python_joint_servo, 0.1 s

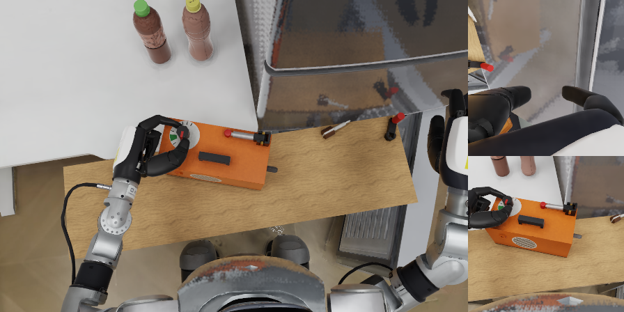R joints 9 -23 -60 -20 -55 -37 16, 318 -363 282, 80 -5 -60, 60 1 80, 38, tips -19 95 190, -19 148 198, -18 100 111, -38 101 108, -57 106 101. L joints 15 48 -15 -6 -19 -7 4, 335 125 135, 37 -92 -16, 93 38 -4, 26, tips 10 101 190, 12 143 195, 12 102 112, 31 108 109, 50 113 101. Camera 117 22 891, 21 -1 -98, -5 -100 0
right.servo_j([0.156, -0.405, -1.055, -0.345, -0.957, -0.639, 0.273])
right.gripper.move(0.038)
right.move_thumb(-0.019, 0.095, 0.190)
right.move_index(-0.019, 0.148, 0.198)
right.move_middle(-0.018, 0.100, 0.111)
right.move_ring(-0.038, 0.101, 0.108)
right.move_little(-0.057, 0.106, 0.101)
left.servo_j([0.254, 0.843, -0.268, -0.112, -0.336, -0.116, 0.077])
left.gripper.move(0.026)
left.move_thumb(0.010, 0.101, 0.190)
left.move_index(0.012, 0.143, 0.195)
left.move_middle(0.012, 0.102, 0.112)
left.move_ring(0.031, 0.108, 0.109)
left.move_little(0.050, 0.113, 0.101)

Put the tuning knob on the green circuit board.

right.gripper.move(0.040)
right.move_thumb(-0.019, 0.096, 0.190)
right.move_ring(-0.038, 0.101, 0.107)
left.servo_j([0.244, 0.830, -0.276, -0.080, -0.340, -0.136, 0.060])
left.gripper.move(0.000)
left.move_thumb(0.010, 0.100, 0.190)
left.move_index(0.012, 0.142, 0.195)
left.move_little(0.049, 0.113, 0.101)
